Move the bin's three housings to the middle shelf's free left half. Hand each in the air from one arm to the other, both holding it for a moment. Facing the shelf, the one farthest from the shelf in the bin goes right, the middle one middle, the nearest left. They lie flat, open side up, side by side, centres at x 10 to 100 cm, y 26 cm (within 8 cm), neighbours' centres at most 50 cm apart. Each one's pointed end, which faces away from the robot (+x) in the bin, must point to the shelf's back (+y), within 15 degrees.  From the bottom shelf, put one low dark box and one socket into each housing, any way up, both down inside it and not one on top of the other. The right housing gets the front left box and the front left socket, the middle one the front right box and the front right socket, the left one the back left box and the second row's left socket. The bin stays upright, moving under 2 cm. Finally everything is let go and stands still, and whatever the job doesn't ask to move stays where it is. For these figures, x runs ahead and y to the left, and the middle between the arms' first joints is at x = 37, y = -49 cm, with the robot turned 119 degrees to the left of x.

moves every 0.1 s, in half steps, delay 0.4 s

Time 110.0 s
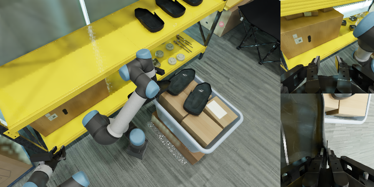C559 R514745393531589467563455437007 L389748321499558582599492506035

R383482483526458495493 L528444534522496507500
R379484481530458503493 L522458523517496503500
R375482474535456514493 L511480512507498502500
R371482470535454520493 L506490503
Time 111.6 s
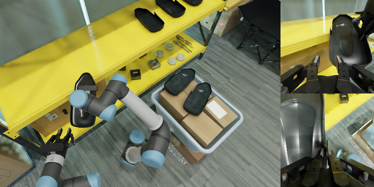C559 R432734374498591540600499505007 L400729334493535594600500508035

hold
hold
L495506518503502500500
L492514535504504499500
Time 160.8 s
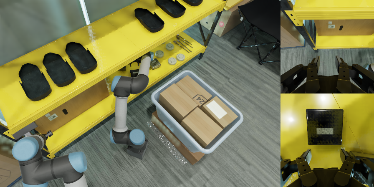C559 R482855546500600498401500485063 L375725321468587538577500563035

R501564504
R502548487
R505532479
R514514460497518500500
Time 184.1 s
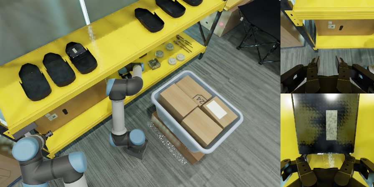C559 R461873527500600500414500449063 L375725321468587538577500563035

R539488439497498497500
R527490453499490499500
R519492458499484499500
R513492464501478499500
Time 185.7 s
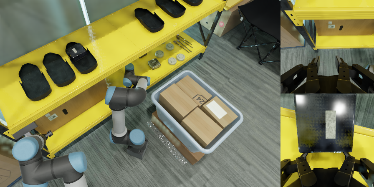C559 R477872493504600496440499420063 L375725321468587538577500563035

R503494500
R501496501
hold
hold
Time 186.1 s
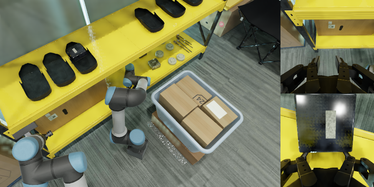C559 R478872492504600496442499419063 L375725321468587538577500563035

hold
R496478501
R493458504
R490434493513496493500
R492428480525490488500
R497448456541484476500
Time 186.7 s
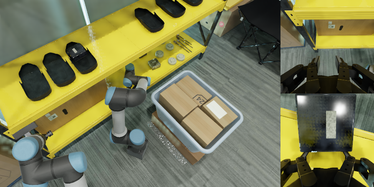C559 R478871492504600496442499419063 L375725321468587538577500563035

R505472444549480471500
R512496440554482464500
R518498448552484462500
R519504458548490464522
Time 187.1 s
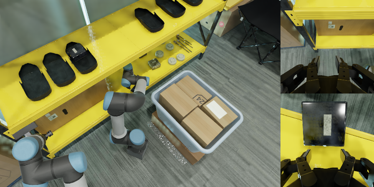C559 R477859490511599509446513417063 L375725321468587538577500563035

R520506460545494466522
R521510464539496472520
R523512465536498475509
R520516468533500477500
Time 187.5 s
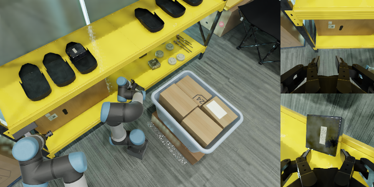C559 R480859480530585542462551423065 L375725321468587538577500563035

R518518470533500480500
R517520471532500481500
R517520471530500486500
R512522472530502488500
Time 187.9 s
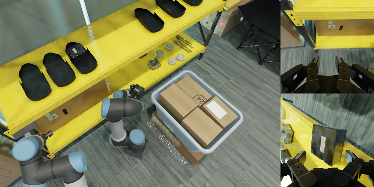C559 R484860474542566562474575439085 L375725321468587538577500563035

R510522472531500493500
R508524473533500494500
R507522472531498496500
R503516483519500496500
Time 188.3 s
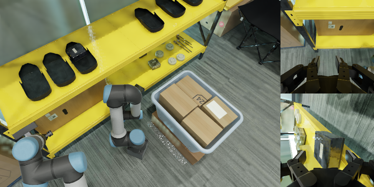C559 R487862470548550573481587454085 L375725321468587538577500563035

R502510493507500499500
hold
hold
hold
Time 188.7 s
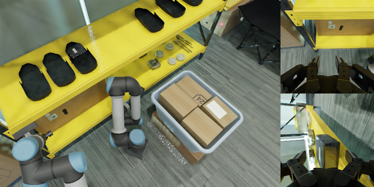C559 R488866465549531582484595474085 L375725321468587538577500563035

hold
R511508515
R521514532
R532520549
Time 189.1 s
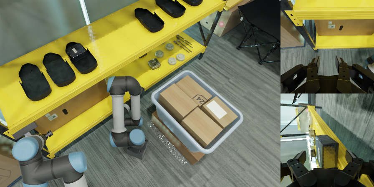C559 R488866465549531582484595474085 L375725321468587538577500563035

R532522555
R529520549
R524516541
R515508522497500500483
R507500510497500500483
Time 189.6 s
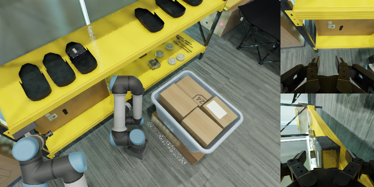C559 R493869472549531582484595474085 L375725321468587538577500563035

R500490500500500500468
R500486500500500500482
R500482500500500500468
R500482500500500500482
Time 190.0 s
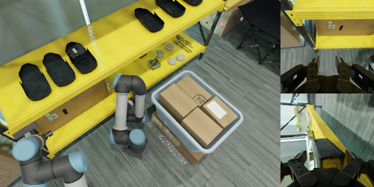C559 R496870477549531581484595473069 L375725321468587538577500563035

R500482500500500500460
R500488497500498500460
R500468497500498500460
R500448497500500500460
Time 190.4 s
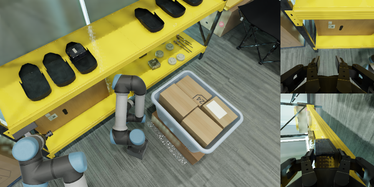C559 R496868477549531581484595473047 L375725321468587538577500563035

R500408500497500500490
R499384501496498501490
R496362501493494501490
R494360500489490502490
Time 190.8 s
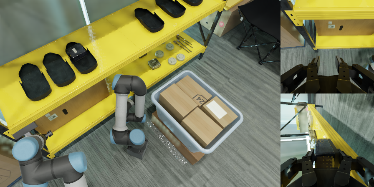C559 R496864477548531582484595473047 L375725321468587538577500563035

R493356493486484502490
R491354484487482504490
R487352474489478500490
R484350468489478500490
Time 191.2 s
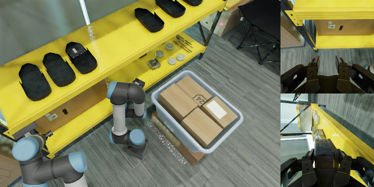C559 R495841478546536581484593467046 L375725321468587538577500563035

R483350458486476494490
R483350453483478491490
R482356443477480484490
R481358438473482479490
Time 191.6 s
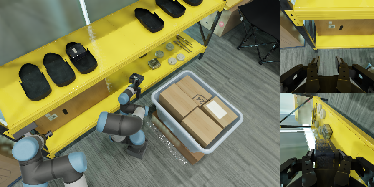C559 R493819475536543582487590458046 L375725321468587538577500563035

R480360431466484472490
R479362427464484467490
R476366421463484463490
R475368420462484462490
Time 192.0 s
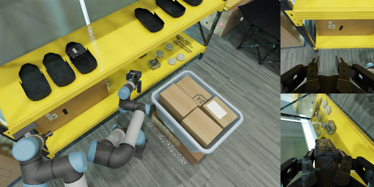C559 R490790465528554579501583444046 L375725321468587538577500563035

R469368420466482460490
R468370421469482461490
R460372425480480464490
R457372430484480465490
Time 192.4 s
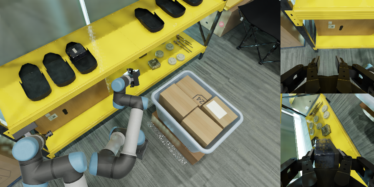C559 R486766451534565568524564427046 L375725321468587538577500563035

R444372437495478472490
R437374441501476477490
R418382450512474492490
R408388454515472502490
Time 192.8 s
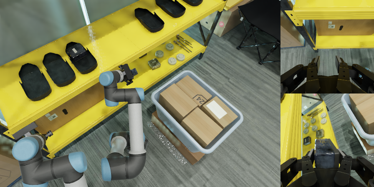C559 R479743437542566563546544423047 L375725321468587538577500563035

R390400463522470521490
R382406467521470532490
R369420474519470545490
R362428475515470549490
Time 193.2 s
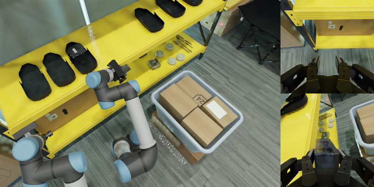C559 R466721427536560572561543433047 L375725321468587538577500563035

R354444477509468551490
R352452479504468551490
R349464479498470545490
R348472480494470541490
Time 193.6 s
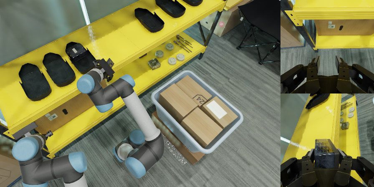C559 R443706422508555583559565452047 L375725321468587538577500563035

R345482480490472534490
R345488483488474528490
R345494483486478521490
R346500484487478518490
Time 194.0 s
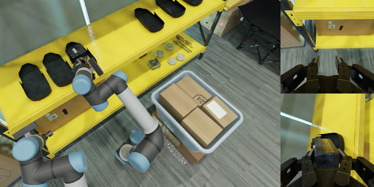C559 R416699418476553582546580462047 L375725321468587538577500563035

R346506484487482515490
R346508487487484512490
R349510490488490508490
R353512491488490505490
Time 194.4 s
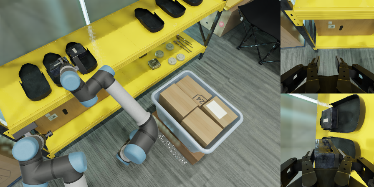C559 R388698415456554572539584461047 L375725321468587538577500563035

R372512491491494505490
R390512493493496504490
R421508494496498504490
R442506496
